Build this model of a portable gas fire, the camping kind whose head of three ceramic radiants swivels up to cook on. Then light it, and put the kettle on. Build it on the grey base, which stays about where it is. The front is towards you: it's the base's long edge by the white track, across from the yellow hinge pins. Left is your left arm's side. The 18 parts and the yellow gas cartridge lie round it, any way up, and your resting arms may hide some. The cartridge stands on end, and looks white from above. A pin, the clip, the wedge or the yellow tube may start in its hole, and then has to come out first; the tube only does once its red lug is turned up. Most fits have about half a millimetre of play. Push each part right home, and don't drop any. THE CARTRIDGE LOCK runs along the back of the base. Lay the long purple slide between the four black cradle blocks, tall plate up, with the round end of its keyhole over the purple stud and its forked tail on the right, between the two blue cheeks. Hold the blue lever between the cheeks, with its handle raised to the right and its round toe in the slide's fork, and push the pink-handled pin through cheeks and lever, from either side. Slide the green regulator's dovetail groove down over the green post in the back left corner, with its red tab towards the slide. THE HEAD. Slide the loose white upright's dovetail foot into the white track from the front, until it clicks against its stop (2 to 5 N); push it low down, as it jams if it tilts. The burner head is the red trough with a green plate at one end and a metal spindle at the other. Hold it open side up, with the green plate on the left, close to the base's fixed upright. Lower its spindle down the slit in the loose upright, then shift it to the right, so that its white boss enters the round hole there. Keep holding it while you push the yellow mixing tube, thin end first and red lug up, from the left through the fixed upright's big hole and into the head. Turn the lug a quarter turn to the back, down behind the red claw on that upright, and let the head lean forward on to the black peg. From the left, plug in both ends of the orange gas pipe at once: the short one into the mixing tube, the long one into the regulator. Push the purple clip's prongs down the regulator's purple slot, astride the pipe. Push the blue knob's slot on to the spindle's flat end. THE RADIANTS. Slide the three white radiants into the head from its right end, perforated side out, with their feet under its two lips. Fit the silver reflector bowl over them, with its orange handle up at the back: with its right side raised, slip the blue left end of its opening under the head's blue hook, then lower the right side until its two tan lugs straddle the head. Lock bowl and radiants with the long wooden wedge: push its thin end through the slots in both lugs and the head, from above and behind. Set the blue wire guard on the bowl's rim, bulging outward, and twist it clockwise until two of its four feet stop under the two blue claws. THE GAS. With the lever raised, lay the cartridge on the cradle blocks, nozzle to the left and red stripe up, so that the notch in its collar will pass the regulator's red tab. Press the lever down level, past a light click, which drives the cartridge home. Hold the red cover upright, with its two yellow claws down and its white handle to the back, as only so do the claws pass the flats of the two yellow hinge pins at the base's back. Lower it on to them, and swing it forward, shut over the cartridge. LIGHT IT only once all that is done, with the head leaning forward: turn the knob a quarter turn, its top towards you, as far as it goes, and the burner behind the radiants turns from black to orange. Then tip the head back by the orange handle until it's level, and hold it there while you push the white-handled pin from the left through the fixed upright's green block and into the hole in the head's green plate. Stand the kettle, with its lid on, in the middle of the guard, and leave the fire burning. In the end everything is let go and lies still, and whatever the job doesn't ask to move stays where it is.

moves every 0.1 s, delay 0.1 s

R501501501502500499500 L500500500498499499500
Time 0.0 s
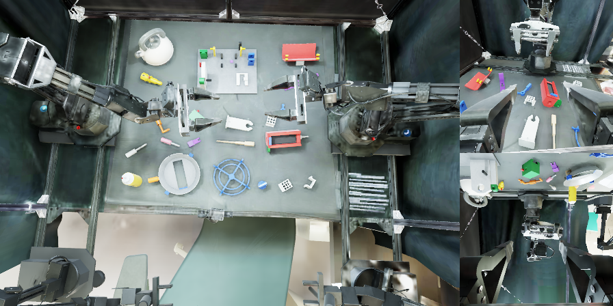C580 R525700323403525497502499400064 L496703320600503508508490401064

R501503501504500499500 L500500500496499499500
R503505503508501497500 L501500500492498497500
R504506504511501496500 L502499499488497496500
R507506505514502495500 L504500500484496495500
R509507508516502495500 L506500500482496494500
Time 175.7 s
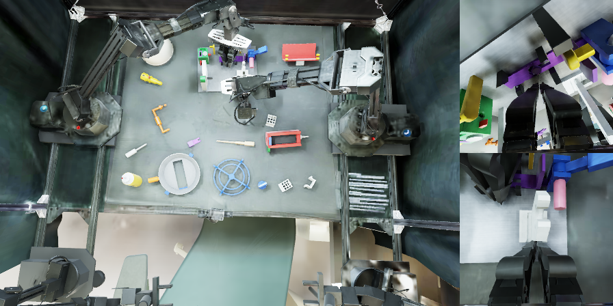C580 R514753361507590542599490504000 L500755378502593463590482460000

R498504508 L496511497
R498504508 L496510497
R499503508 L496510497
R500501507 L496510497
R501501507 L496510497
R501501507 L496510497
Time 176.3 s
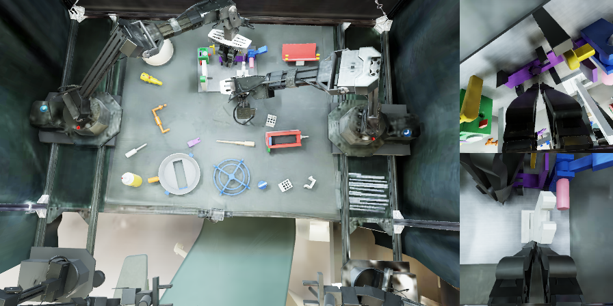C580 R513753361507590542599490504000 L500755378502593463590482460000

R501500507 L496510497
R502499504 L496506497
R503498501500502501500 L496503497
R509494496499505503500 L496495497
R515488491498507505500 L497486498500502502500
R524480486496511509500 L499478498503505500500
R529475481495513512500 L502473498506508498500
R530475474494514513540 L504473496509512497500
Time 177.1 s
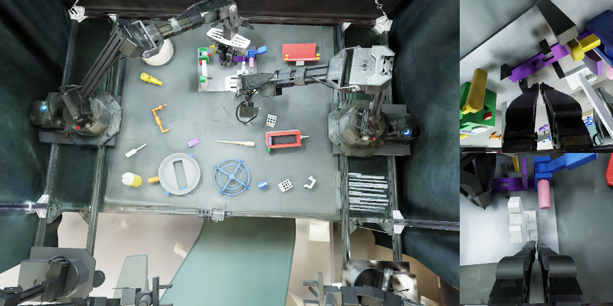C580 R518750361506591540600496496000 L498753377498593462590485458000

R530477470494514513540 L506473493511515495500
R521485475495509509540 L506478493509512496500
R521488472495508508534 L506482489509512496500
R524488467494510510521 L505484487510514497500
R519491470495507508509 L504485489509511497500
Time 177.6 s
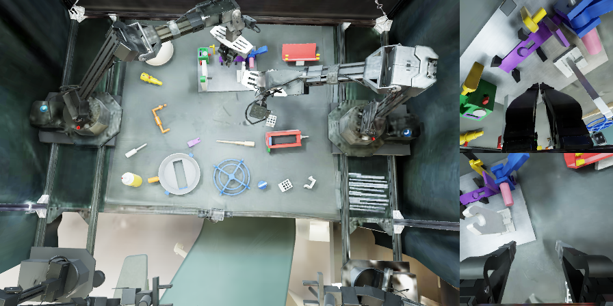C580 R530740354497594534595513473059 L499747375496597476579488439000

R518493467495507508500 L506485484509513497500
R522493464494509509500 L507484480510515496500
R518495467495507507500 L506485484508512497500
R519496465495507508500 L507485480509513496500
R522497462494510510500 L508485477511515496500
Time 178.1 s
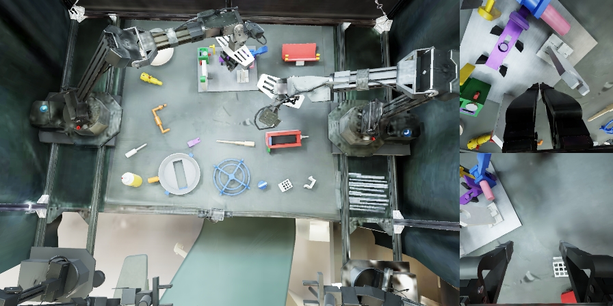C580 R538735344488595530587525457063 L502743369497599489565494424000

R518499467495507507500 L506486481509511497500
R518500466495507508500 L508485476509513497500
R521501462494510509500 L509486472511515497500
R517502468495506507500 L507488479509512497500
R517503467495506507500 L509487474509513496500
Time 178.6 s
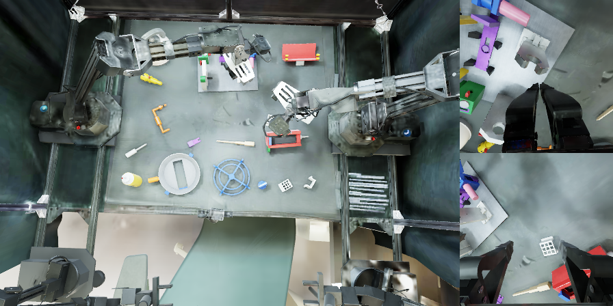C580 R545733332478594527573535442063 L505740360500600503549503413000

R520504464494510509500 L510486470511515496500
R522505458494511511500 L513484466513518495500
R521506458494510511500 L514485460514520495500
R520508462494511510500 L515486458514520495500
R519510466495511510500 L514486460514519496500
